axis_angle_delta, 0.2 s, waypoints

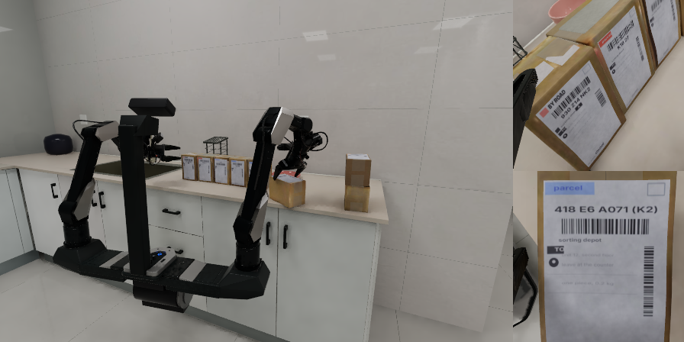R 315 -427 108, 41 40 -82, 69 -72 0, 106. L 458 150 168, 50 -86 -8, -82 -45 -34, 105. Camera -737 -523 371, 95 20 -22, 21 -98 0

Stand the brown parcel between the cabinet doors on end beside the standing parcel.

right position: -0.1 0.3 -1.4; rotation: 0.54 -0.06 0.84 0.4; gripper: 10.6
left position: 0.0 0.0 0.0; rotation: 0.60 0.50 0.63 0.6; gripper: 10.6
